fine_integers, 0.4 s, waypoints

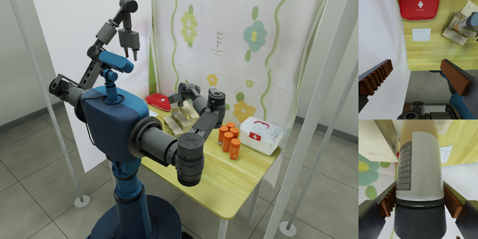R 515 127 178, 29 76 -58, -94 35 -1, 49. L 415 376 417, 1 1 -100, -2 -100 -1, 68. Camera -492 -752 940, 63 53 -56, 64 -77 0
51482,12650,17833,-12938,18605,6649,4910,41474,37584,41747,-31347,389,-157,6800

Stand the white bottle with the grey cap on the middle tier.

52299,11952,15911,-12854,18644,6662,4166,41475,37584,41747,-31348,389,-136,6800
